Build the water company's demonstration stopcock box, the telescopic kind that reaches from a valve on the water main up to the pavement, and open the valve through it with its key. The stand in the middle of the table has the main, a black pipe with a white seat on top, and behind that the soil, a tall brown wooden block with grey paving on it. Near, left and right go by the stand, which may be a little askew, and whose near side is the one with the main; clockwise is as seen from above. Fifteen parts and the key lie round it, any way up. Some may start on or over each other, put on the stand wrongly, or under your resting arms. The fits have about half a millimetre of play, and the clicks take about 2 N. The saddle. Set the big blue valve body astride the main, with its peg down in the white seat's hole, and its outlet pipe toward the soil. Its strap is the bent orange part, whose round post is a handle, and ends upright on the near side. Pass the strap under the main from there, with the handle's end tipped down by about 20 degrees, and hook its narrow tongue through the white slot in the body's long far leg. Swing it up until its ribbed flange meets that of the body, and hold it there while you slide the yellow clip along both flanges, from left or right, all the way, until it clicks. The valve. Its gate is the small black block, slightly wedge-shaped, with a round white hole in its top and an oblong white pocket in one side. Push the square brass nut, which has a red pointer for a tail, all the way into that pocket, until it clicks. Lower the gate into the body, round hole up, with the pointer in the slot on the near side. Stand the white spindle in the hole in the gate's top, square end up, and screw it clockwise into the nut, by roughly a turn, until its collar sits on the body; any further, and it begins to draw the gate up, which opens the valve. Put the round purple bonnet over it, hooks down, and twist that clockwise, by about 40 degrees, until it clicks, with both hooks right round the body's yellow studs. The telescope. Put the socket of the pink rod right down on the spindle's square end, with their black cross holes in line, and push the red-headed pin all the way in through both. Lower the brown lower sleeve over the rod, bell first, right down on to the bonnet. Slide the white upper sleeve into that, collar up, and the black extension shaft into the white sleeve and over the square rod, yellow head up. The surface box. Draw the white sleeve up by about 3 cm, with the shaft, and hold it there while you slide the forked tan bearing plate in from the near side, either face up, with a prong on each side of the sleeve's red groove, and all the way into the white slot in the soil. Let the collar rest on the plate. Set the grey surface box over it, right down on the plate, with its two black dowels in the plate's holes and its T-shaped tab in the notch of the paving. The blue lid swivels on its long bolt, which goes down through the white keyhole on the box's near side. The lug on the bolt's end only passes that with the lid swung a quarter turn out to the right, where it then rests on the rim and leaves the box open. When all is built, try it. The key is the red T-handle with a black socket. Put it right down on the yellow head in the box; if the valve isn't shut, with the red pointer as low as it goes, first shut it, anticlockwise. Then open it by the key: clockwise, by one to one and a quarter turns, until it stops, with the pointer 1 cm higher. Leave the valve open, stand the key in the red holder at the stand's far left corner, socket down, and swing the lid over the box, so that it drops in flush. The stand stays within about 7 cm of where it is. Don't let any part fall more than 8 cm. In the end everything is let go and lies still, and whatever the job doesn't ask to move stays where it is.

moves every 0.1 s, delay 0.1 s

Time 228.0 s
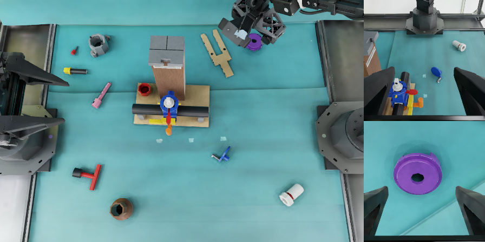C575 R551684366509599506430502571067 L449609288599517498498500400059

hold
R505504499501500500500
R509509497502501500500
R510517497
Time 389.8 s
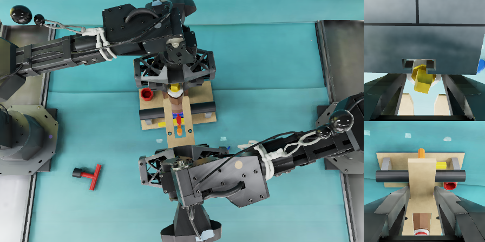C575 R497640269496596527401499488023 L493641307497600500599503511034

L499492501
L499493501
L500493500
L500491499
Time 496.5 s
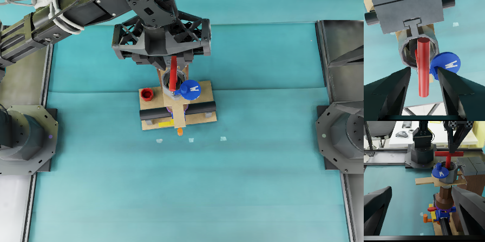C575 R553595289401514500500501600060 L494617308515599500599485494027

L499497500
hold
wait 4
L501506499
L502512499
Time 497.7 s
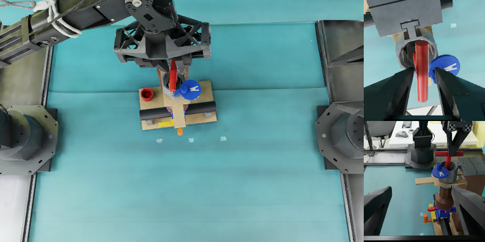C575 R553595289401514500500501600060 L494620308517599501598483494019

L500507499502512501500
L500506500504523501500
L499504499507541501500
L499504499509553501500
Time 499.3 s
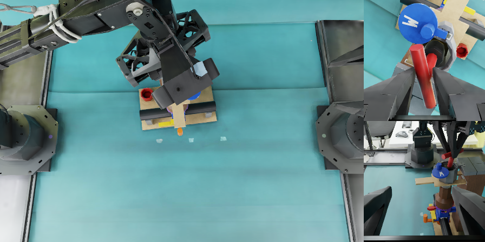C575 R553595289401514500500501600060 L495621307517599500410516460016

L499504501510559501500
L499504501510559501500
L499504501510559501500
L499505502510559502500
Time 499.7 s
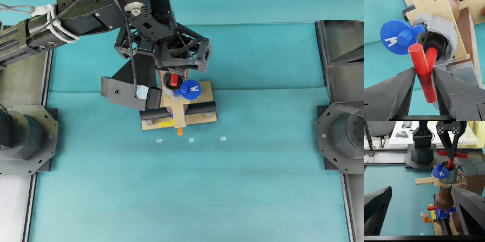C575 R553595289401514500500501600060 L495621307517598501409516539016

L499504502509555502500
L499504502509551502500
L499504503505529502506
L499504502501511501506
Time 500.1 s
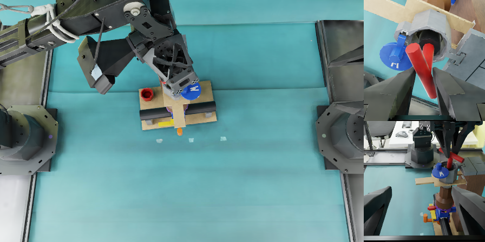C575 R553595289401514500500501600060 L495621307517598501455507589017

L499504502
L499505502
L499505501
L498505501
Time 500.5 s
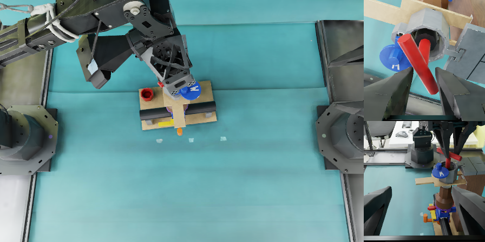C575 R553595289401514500500501600060 L495621307518598501461506592022

L498498501
L497490501
L499491500
L501495500
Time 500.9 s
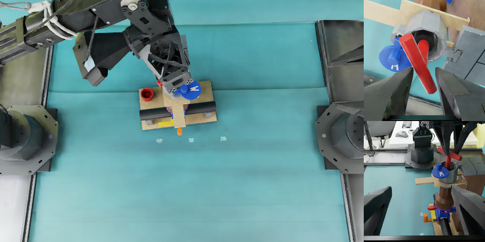C575 R553595289401514500500501600060 L493619307516599500460506592022

L503500500
L503501500
L503501500
L503502501
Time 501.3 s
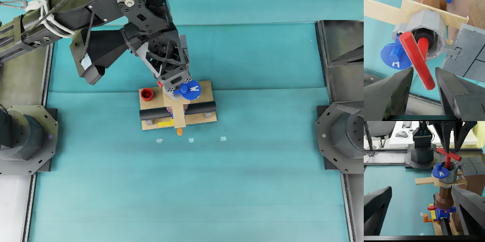C575 R553595289401514500500501600060 L493618307517599500460507592022

L502502501
hold
hold
hold
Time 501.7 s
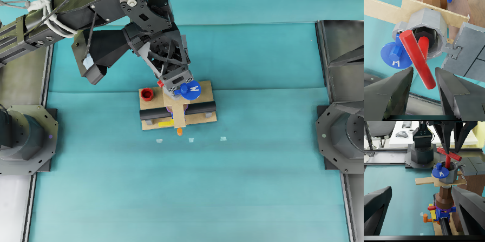C575 R553595289401514500500501600060 L494618307517599500460507592022

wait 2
L499494500
L498489500501499501500
L498490500496475500500
L499494500492451500500
L500498499489439500500
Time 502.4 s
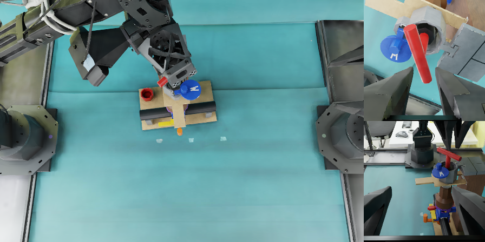C575 R553595289401514500500501600060 L493616307516599500443509581022

L500500498489437500500
L500500498489437500500
L500500498489438499500
L501501498489438500500
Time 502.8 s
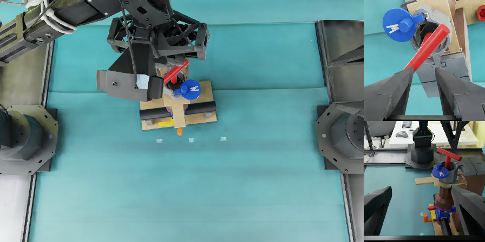C575 R553595289401514500500501600060 L493615308516599500402516510022

L501500497489438500500
L501499497489438499500
L500499498490437499500
L501499497489437499500
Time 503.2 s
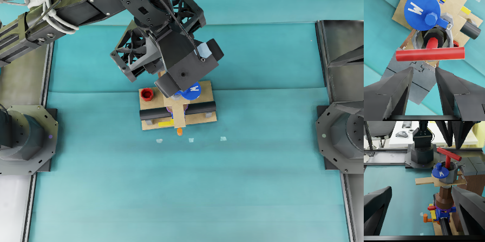C575 R553595289401514500500501600060 L493616308515599500427512432022

L501499497489437499500
L502499497489437499500
L501499498490437499500
L501498498490437499500
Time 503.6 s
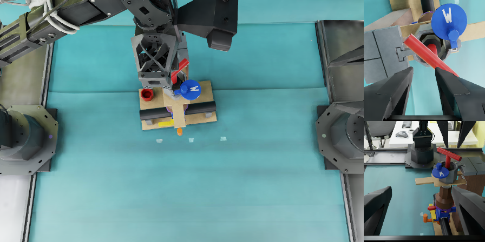C575 R553595289401514500500501600060 L493616308515599500503500400022

L501498498490437499500
L501498497494461499500
L501498498498485499500
L501498499500497499500
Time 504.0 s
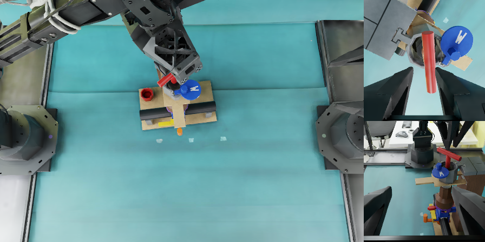C575 R553595289401514500500501600060 L493616308515599500563491423022

L501499498
L501498498
L501499498
hold
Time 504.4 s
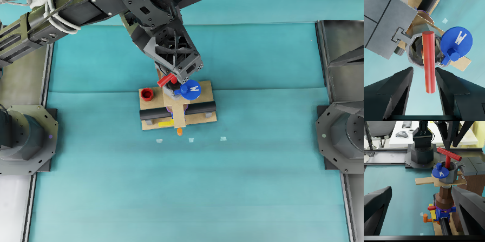C575 R553595289401514500500501600060 L493616308515599500564490424022

hold
hold
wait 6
L500505501499497499500
L502510501498495499500
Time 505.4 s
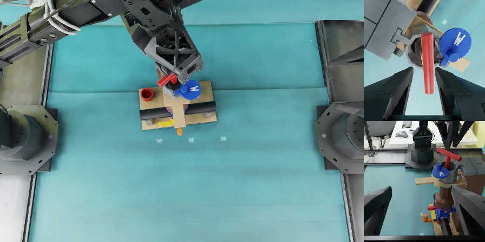C575 R553595289401514500500501600060 L494616307516599501565490424022

L502513501499496499500
L502514500
L501511501500499500494
L500508501499500500494
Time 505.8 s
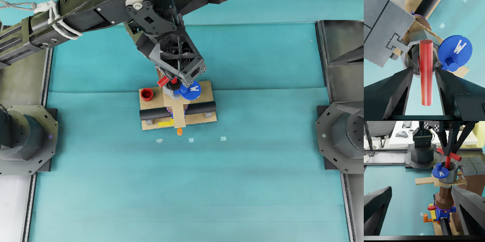C575 R553595289401514500500501600060 L495620307517599500567489427021

L499504501502512501500
L499501500504524500500
L498500501507542500500
L499500501510555500500
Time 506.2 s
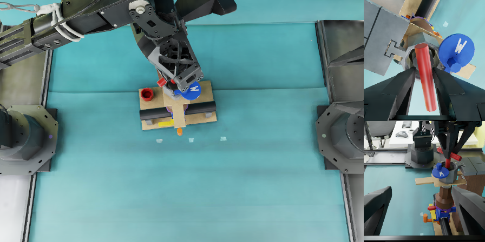C575 R553595289401514500500501600060 L495622307517599500550492414016

L499500501511560500500
L498500500511561500500
L498500500511562501500
L498499501511562501500
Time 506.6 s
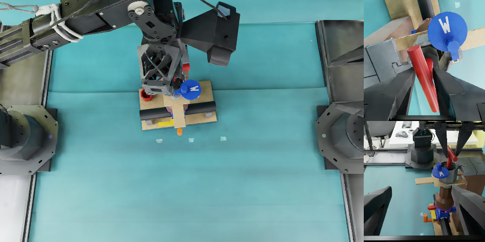C575 R553595289401514500500501600060 L495622307517599500475504403016

L498500501511561501500
L499500502511561500500
L499500501511561500500
L499500501510560500500
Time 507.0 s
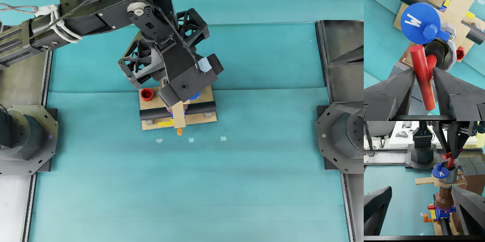C575 R553595289401514500500501600060 L495622307517599500413515453016

L498500501509550500500
L499501501507541500500
L498500501505531501500
L498501502504524501500
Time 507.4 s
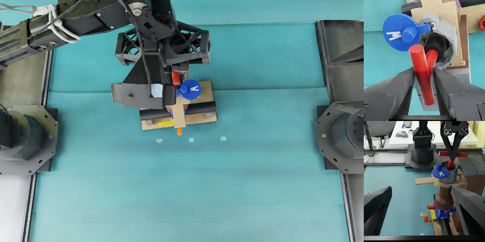C575 R553595289401514500500501600060 L495621307517598501403517515016

L498501502502517501500
L499501502502513501500
L498500501501512500500
L498501502501511500500
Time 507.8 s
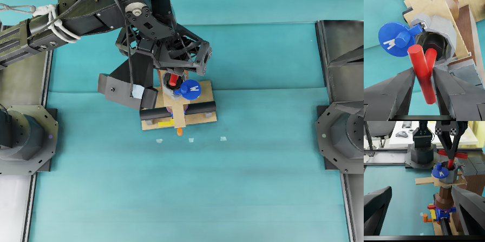C575 R553595289401514500500501600060 L495621307517599501409515538016

L499502502501511501500
L498501502501511501500
L498501501501511501500
L499501502501511501500
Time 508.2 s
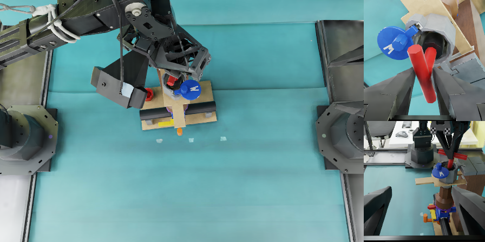C575 R553595289401514500500501600060 L495621307517599501415514551016

L498501502501511501500
L498501502501511501500
L499501502501511501500
L499501503501511501500
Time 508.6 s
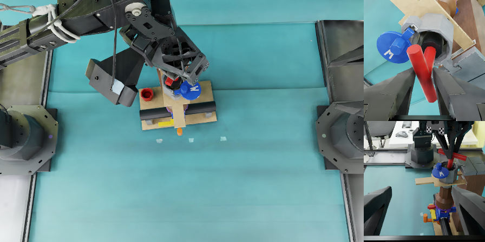C575 R553595289401514500500501600060 L495621307517599501424513563016

L499501503501511500500
L499501503501510500500
L499501503501510501500
L498501503502511501500
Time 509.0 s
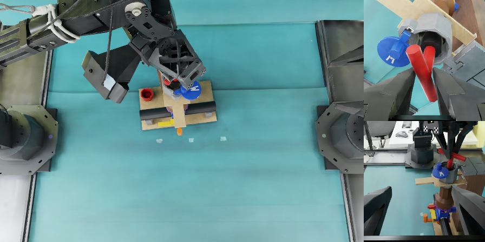C575 R553595289401514500500501600060 L495621307517599500433511574016

L499501503502511501500
L499501503501511500500
L499500503501511500500
L500500500500500500500
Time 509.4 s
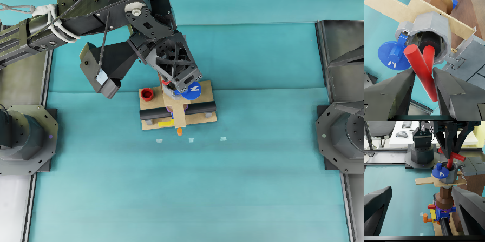C575 R553595289401514500500501600060 L495621307517599500444509582017

L500500500500500500500
hold
hold
L499502501498494501500
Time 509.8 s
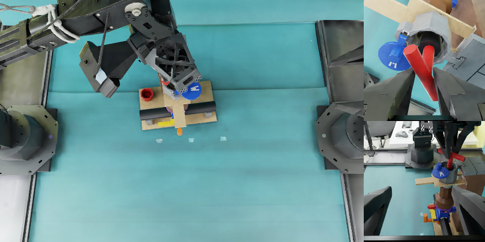C575 R553595289401514500500501600060 L495621307517599501445509583017

L498502503496486501500
L498502502496481501507
L498502502496480501507
L499503501496485501500
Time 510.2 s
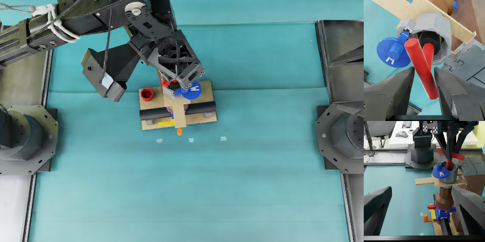C575 R553595289401514500500501600060 L495621307517599500432511573021

L499503501497490501500
L499503500498495501500
L498502501499498501500
L498503501
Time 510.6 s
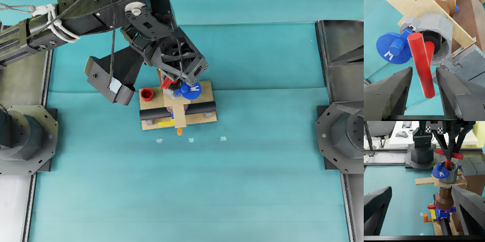C575 R553595289401514500500501600060 L495621307517599501425513565023

L498502501
L498502502
L498501501
L499502500
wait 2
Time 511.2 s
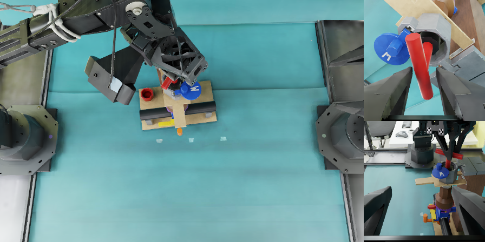C575 R553595289401514500500501600060 L495622307517599500424513564023

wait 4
L499498498506496500500
L498496495511491499500
L498496492515490498500
L499498490517490498500
L500496495511494499500
